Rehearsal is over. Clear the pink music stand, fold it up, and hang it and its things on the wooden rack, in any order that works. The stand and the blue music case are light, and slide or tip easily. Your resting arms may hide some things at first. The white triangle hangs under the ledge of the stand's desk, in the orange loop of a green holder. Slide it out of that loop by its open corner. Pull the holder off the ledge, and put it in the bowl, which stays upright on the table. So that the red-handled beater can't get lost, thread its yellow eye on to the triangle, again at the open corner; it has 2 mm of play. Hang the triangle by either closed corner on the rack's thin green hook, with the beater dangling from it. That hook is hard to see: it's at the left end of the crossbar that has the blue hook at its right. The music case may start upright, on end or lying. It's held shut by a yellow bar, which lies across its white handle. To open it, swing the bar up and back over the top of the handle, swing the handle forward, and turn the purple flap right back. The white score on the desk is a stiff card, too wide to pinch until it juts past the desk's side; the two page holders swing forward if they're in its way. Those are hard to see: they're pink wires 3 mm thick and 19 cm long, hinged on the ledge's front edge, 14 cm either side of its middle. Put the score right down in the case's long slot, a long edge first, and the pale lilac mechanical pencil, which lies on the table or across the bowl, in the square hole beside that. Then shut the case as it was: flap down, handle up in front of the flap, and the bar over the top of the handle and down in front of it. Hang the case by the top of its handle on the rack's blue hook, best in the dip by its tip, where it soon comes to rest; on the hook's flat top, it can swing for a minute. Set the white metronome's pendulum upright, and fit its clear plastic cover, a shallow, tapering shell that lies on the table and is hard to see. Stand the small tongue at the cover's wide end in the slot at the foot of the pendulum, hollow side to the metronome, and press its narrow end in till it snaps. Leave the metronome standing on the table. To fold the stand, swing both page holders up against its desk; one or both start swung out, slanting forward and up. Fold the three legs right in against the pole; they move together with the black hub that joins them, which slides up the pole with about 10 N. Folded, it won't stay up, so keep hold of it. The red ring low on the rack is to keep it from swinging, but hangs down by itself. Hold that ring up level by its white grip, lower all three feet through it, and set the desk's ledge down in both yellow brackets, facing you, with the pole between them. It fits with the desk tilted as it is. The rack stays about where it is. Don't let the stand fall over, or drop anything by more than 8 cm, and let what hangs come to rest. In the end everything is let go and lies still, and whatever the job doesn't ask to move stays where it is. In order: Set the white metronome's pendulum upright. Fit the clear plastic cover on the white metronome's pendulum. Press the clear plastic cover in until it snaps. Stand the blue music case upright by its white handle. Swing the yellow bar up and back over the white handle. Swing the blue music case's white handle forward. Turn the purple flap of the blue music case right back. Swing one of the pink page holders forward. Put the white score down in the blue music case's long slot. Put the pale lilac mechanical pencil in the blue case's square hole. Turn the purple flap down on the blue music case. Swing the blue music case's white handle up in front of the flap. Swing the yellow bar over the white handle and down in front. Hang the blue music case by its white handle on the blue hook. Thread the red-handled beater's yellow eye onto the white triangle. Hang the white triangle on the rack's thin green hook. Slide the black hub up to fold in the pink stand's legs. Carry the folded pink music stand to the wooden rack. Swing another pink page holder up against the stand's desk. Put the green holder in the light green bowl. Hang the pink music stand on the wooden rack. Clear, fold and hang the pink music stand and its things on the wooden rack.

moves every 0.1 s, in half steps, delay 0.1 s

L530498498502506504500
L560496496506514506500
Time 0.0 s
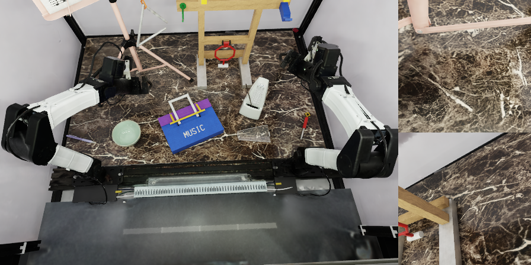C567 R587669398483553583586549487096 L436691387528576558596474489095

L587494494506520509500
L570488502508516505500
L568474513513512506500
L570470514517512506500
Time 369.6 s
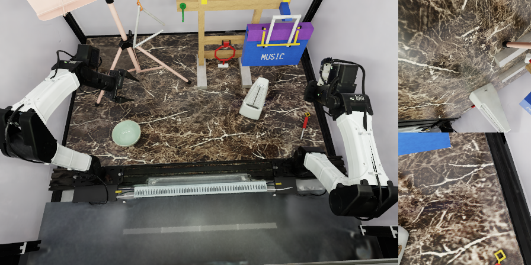C567 R602671365511573568598502482029 L435679371566573519527454585070

R522580429477518506500 L508472510541520510500
R519560441482514505500 L506474509535516508500
R516560442482514505500 L506472509537516509500
R516564439481516504500 L508472510538516511500
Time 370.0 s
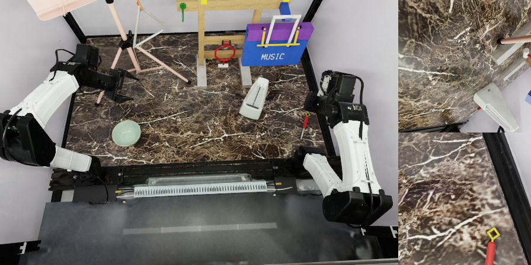C567 R605678358514577562597502476029 L435678372565573523534446577070

R518578428475518505500 L510470511543520511500
R513564439478514505500 L508474510537516509500
R514562438479516503500 L507470512538516511500
R513564435479518503500 L507470512540516512500
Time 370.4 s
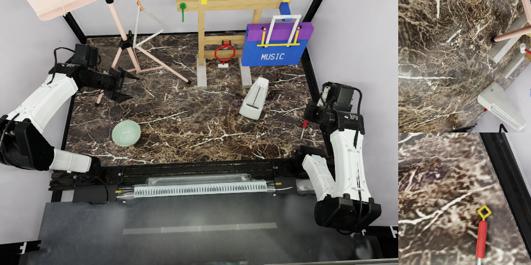C567 R607687350517581556595502469029 L436676373563573528540439568070

R517578425476522504500 L507468512545518512500
R514562438479518503500 L507470512538516511500
R509540456484512502500 L507464514545518512500
R505520474490506501500 L509460515550520515500
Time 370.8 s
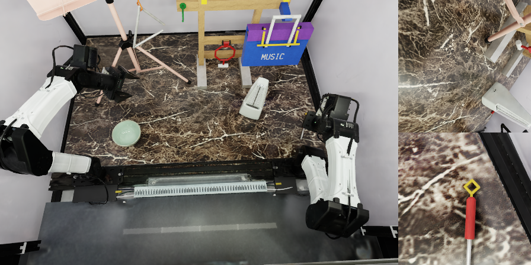C567 R609695343520584550592501462029 L436674373561572533547434558070

R503512481493506500500 L509456515556522520500
R502514482490504501500 L509450515562524521500
R502514482490504501500 L505448518564524522500
R501514484490504501500 L505448518564522522500
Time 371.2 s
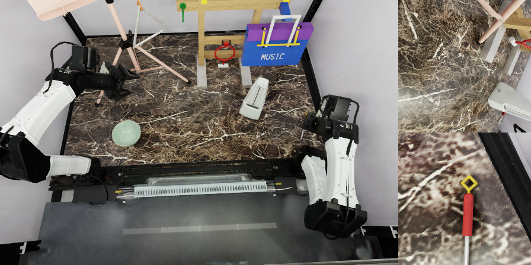C567 R609695342520585549592501461029 L436670373559570540556428541070

R501510487493504500500 L506448520565522525500
R503506492 L507446519565522525500
R502502497 L507442519566520526492
L504440519566520526492
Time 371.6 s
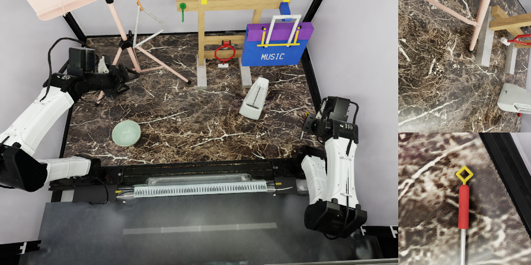C567 R610697340521586546591499459029 L437666374557566550567428519069

L504438519568518527490
L504436519568518527495
L504436519567516529492
L505434518567514529495
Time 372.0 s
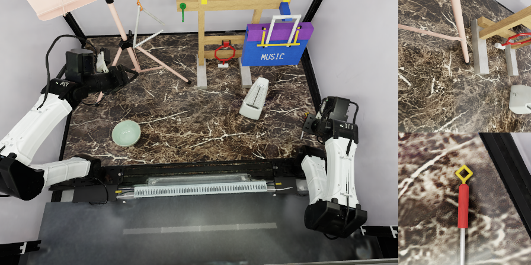C567 R610697340521587545591499459029 L437661375554559559576435496058

L504432517567514529492
L504430517567512529495
L502426516567510529492
L502424516569510530495
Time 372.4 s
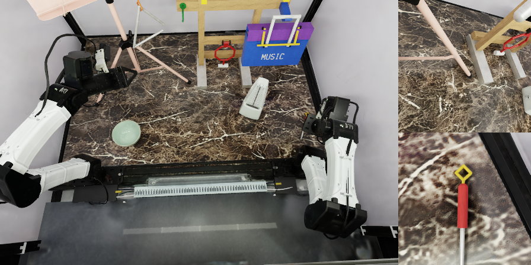C567 R610697340521587545591499459029 L437656375551552568583448477049

L501424513569508530491
L500422512569506530494
L499420509567504529492
L497416508567502529495
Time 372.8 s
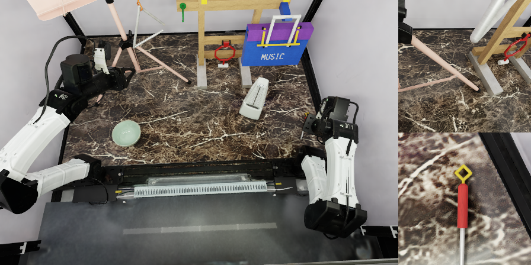C567 R610697340521587545591499459029 L437651376549542577587468463039

L496416507567500529494
L494414506569500530500
L495416504565498528500
L495418504560496525500
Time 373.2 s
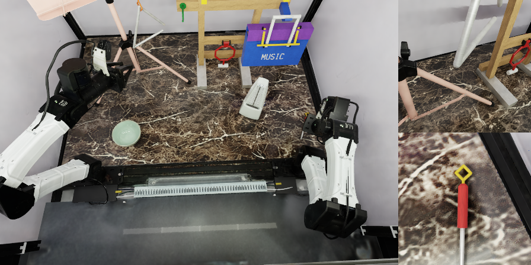C567 R610697340521587545591499459029 L437644376546530584589490455032

L496424502554496520500
L496436502542496513500
L496440500538496511500
L497442498537496509500
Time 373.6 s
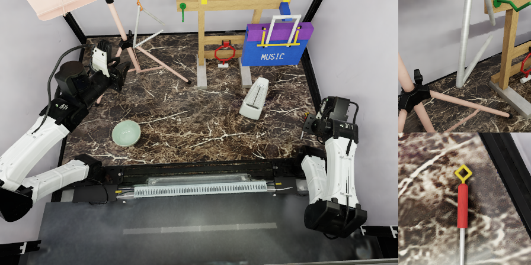C567 R610697340521587545591499459029 L437639376543520588589507455032

L496442495537496509500
L496438495538496508500
L496440495536494507500
L498446496531496503500
